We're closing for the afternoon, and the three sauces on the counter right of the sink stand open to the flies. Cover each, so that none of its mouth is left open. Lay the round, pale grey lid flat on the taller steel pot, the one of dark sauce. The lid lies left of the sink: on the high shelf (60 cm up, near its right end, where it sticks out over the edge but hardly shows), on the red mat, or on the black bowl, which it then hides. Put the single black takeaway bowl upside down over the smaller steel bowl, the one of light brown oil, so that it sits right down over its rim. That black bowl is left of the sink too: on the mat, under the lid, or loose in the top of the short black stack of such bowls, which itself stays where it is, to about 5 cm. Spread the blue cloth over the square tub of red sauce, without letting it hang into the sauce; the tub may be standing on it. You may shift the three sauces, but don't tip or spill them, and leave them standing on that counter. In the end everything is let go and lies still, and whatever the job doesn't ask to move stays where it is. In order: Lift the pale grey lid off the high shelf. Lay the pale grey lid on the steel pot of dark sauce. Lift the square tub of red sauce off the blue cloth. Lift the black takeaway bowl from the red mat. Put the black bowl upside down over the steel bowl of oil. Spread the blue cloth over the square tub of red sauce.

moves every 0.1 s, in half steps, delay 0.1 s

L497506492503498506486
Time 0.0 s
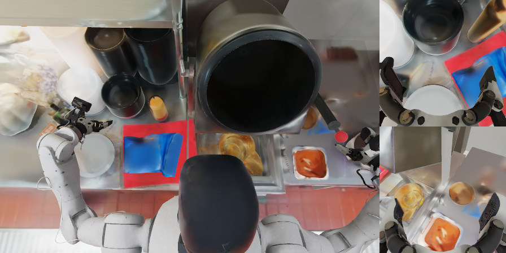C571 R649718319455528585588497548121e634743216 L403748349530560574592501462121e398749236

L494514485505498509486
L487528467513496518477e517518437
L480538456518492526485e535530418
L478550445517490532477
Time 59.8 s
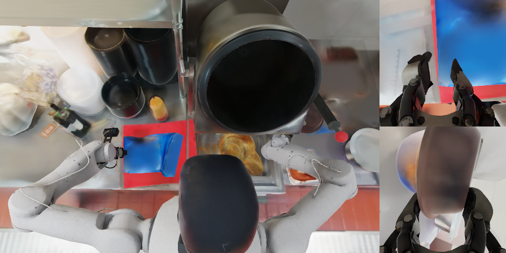C571 R641792359566534566526406523068e629711275 L415803319506597522600493507028e384691251

R496530499
R498526498
R496524503
R498524500e480508519
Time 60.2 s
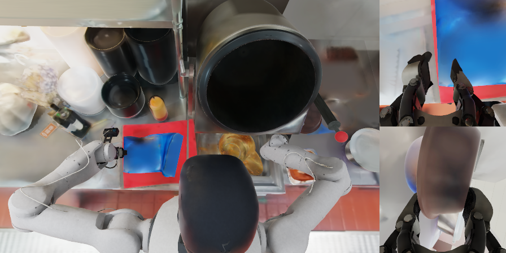C571 R641798360566534567525406523068e626714278 L415803319506597522599493507028e384691251

R498520500e480504519
R497512505
R497512505
R498516498
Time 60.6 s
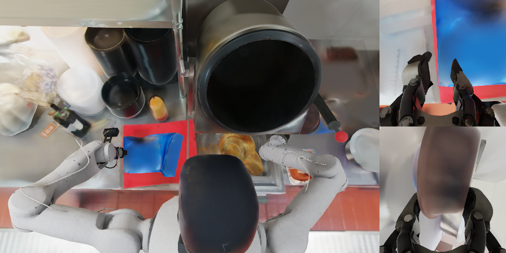C571 R641801360566534567525406523068e623715280 L415803319506597522599493507028e384691251

R498516500
R496510501
R496504501500500498517
R498502500500500498517
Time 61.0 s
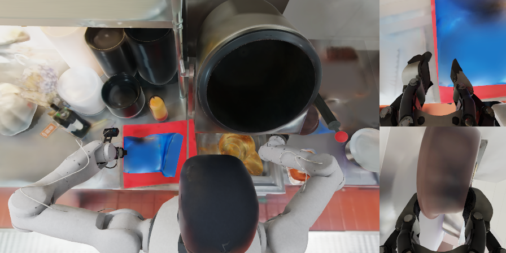C571 R641804360566534567525406523070e622716282 L415803319506597522599493507028e384691251

R498502500500500500513
hold
hold
hold
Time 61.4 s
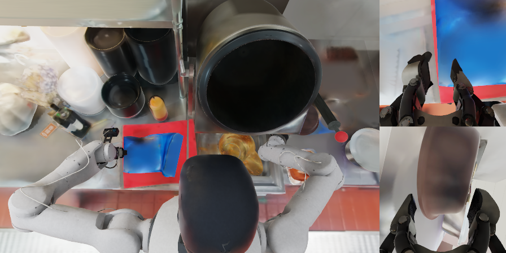C571 R641804360567534567524406523084e621716282 L415803319506597522599493507028e384691251

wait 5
R491496493
R482492484
R464482473500492500500
R449476465500486500500
R464482471498490500500
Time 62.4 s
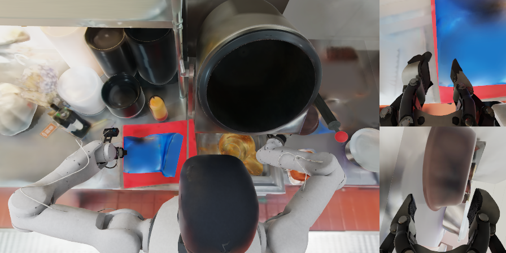C571 R636802356564533569524406524084e622714282 L415803319506597522599493507028e384691251

R464482473498484500500
R451476470500476498500
R457484466500480500500
R457484468500478502500
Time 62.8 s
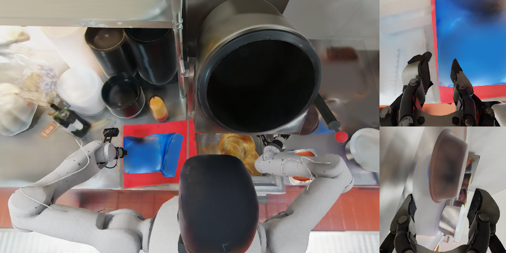C571 R626798350554533577520406527084e625709279 L415803319506597522599493507028e384691251

R451480465500472500500
R457482468498476500500
R455484468498478500500e534500457
R445480469500472500500e539508446
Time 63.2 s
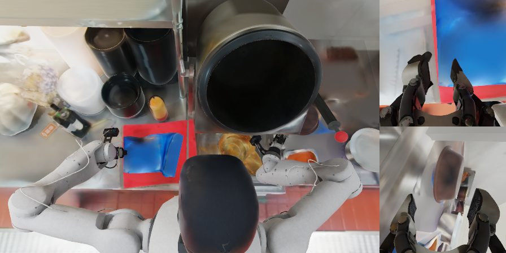C571 R615794344539534586514406530084e629707275 L415803319506597522599493507028e384691251

R461490467500480502500
R456494472500478500491
R440494476502470498491e518510471
R453498480502476498494e518514469
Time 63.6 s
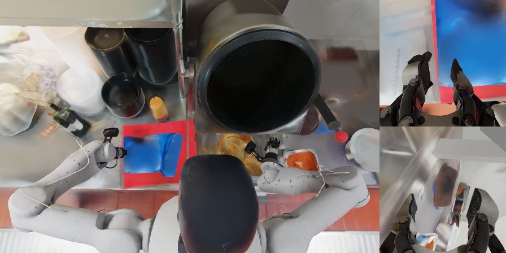C571 R604792339522532592508405532079e634708268 L415803319506597522599493507028e384691251

R460506477500478498493
R442506476502470498494
R455506480502478498500
R453506480500478498493
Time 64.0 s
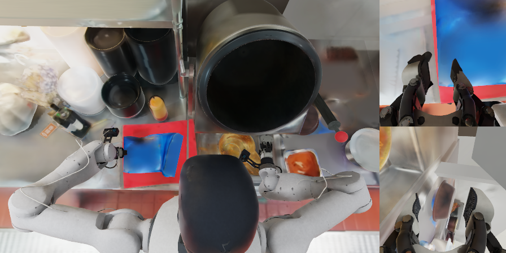C571 R593792335504531595501405531071e636709265 L415803319506597522599493507028e384691251

R436504479502470498494
R451504481502476498500e501506496
R451506481502476498494e501508496
R440506478502470498494
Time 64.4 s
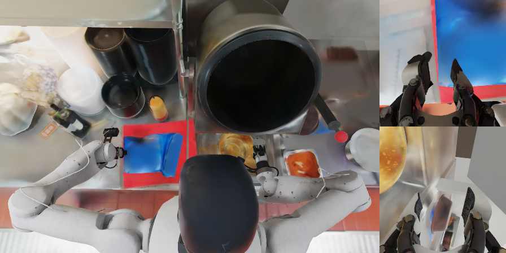C571 R582792332487529595494404529064e635710265 L415803319506597522599493507028e384691251

R455506482500476498500
R453506482501476496493
R439502480503470495494
R451506483502476498500
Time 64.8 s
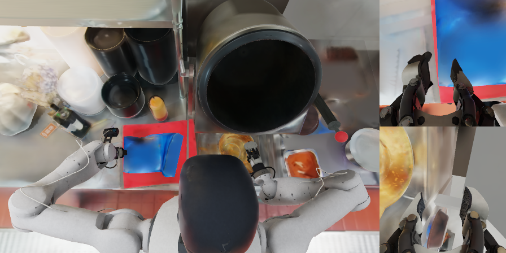C571 R571793328470528591488404525056e635711267 L415803319506597522599493507028e384691251

R453506482502476498494
R438506478502468498494
R451504483502476498500
R451504485503476495493
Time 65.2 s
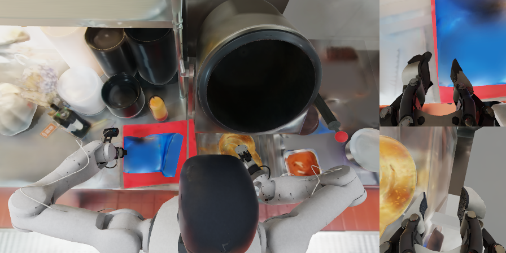C571 R560794324453527584482404521049e632711270 L415803319506597522599493507028e384691251

R438506478503470495494
R451504483502476498500
R451504483502474498494
R438504478503468495494
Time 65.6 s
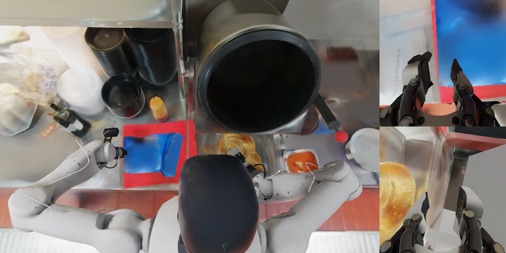C571 R550794320439527575477404516043e629711275 L415803319506597522599493507028e384691251

R451502485504476497500
R449502485504476497493e482502519
R436504479504468497494
R449502485502476498500
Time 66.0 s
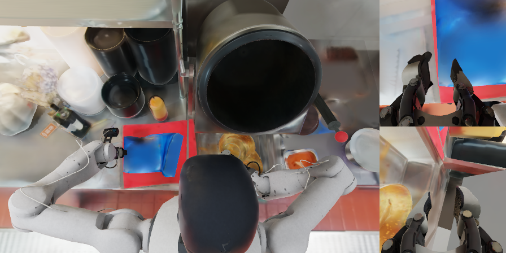C571 R539795316426526562473404509035e625710279 L415803319506597522599493507028e384691251

R450504487501476496500
R437504483503470495500
R448500489504476497500
R447502499501484492500
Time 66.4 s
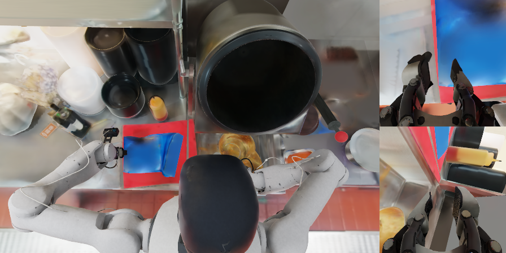C571 R527796312417527548471404503033e619710285 L415803319506597522599493507028e384691251

R436504507500488484500
R434494507502486486500
R433494509499490482500
R432500520497496476500e425460539
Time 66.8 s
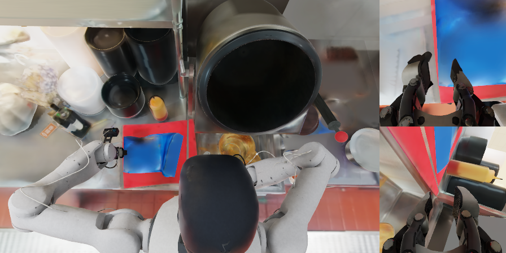C571 R517797313417537541460408502033e610707291 L415803319506597522599493507028e384691251

R422492521497496478500e412456539
R451494511500494486500
R451496511499496480500
R446508522497502466500
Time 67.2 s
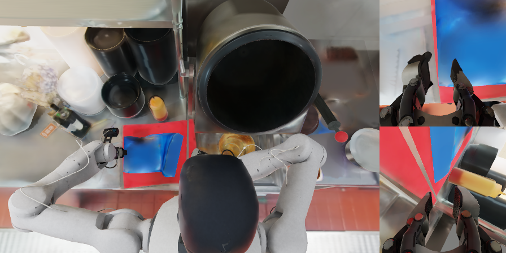C571 R506798317423550539447415504033e597700297 L415803319506597522599493507028e384691251

R447490513501498482500
R465494509499498480500e443464508
R481510511495504466500e434458505
R467500513499500464500
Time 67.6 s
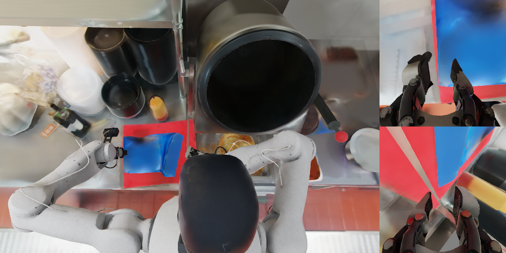C571 R499800319435566538431428509033e586695299 L415803319506597522599493507028e384691251

R469502510497500464500
R471504512497502462500
R471504512497502462500
R471502512499502466500
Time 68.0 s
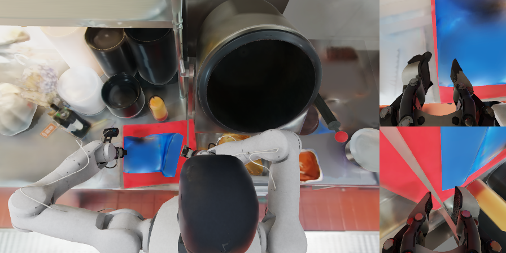C571 R495802321457583536414450513033e573689299 L415803319506597522599493507028e384691251

R473502512500502470500
R479502509499502478500
R483500508499502482500
R487504506499502480500
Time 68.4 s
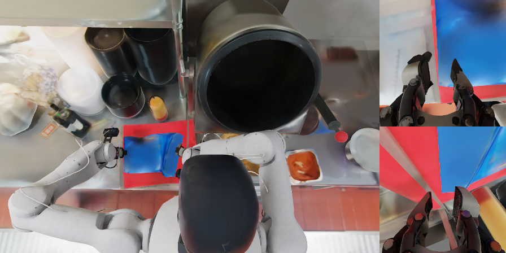C571 R492803323476590535407468516033e561688298 L415803319506597522599493507028e384691251

R485504506499500478500e467524498
R486502504500500486500e486526504
R486502504499502492500
R492504503498502488500
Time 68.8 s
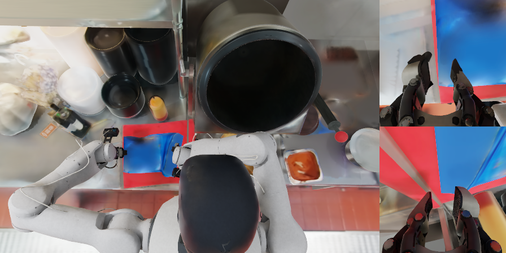C571 R490804324488593534404481518033e555691297 L415803319506597522599493507028e384691251

R494502503499500492500
R496500499
R500500500
hold
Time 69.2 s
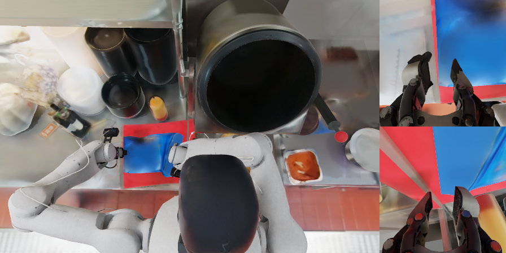C571 R489804324492594533403485518033e552692297 L415803319506597522599493507028e384691251

hold
R500506502
R500512502
R502516502
R502516502
R500516502
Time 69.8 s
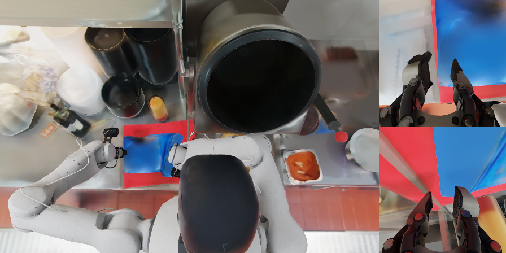C571 R489806324492594534403485518033e552694297 L415803319506597522599493507028e384691251

R500514500e505518505
R500514500e505518505
R502514502
R503514504502498500500
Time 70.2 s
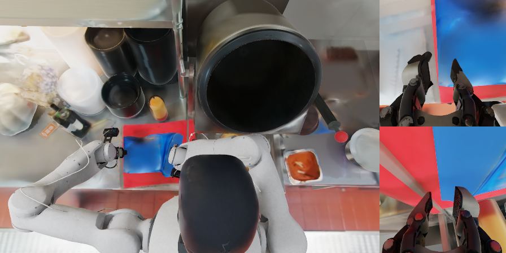C571 R488809324492594533403485518033e552697297 L415803319506597522599493507028e384691251

R502516502
R502518500
R502514500
R502508500
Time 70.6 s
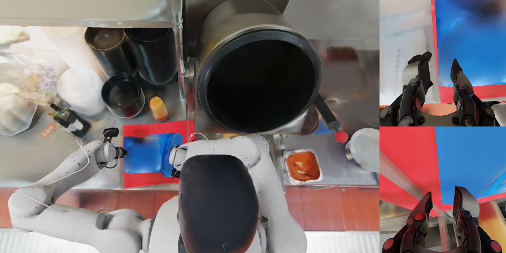C571 R489812324491594534403485517033e552699298 L415803319506597522599493507028e384691251

R500506500
R500506502
R500506502
R502506502
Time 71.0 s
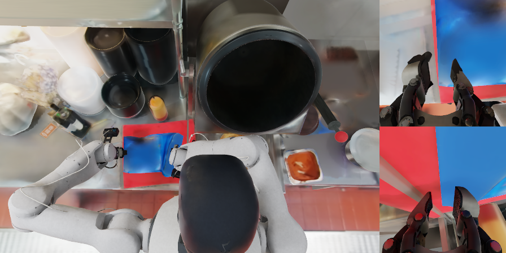C571 R489813324491594534403485517033e551699298 L415803319506597522599493507028e384691251

R502508502
R500500500
R500500500
hold
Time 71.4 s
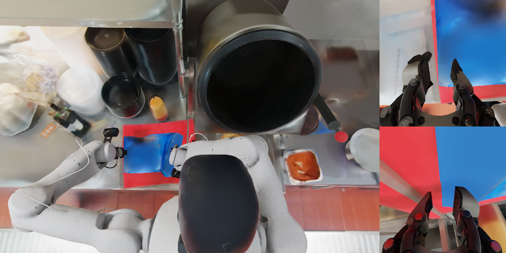C571 R489813324491594534403485517032e551700298 L415803319506597522599493507028e384691251

hold
R500500500500500500468
R500500500500500500468
R500500500500500500481
R502500500500500500492
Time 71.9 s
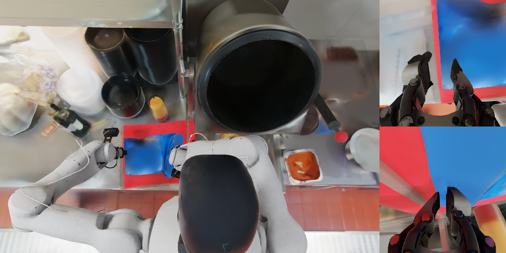C571 R488813324491594534403485517009e551700297 L415803319506597522599493507028e384691251

R502500500500500500492
R502500502500500500492
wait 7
L504504497
L505508495498498500500
L507510491
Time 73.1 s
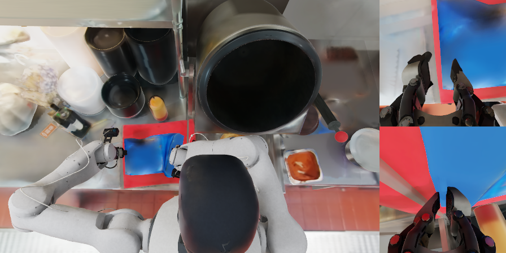C571 R489813324491594534403485517009e551700298 L415804319506597522599493507028e384691251

L507510493500498500500
L507510491
L509510491498498500500
L509510491498496500500
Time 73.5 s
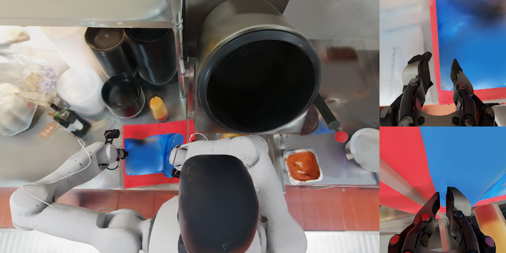C571 R489813324491594534403485517009e551700298 L416806317505597522599493509028e384692252

L509510493
L507510491500498500500
L507510491
L507512493
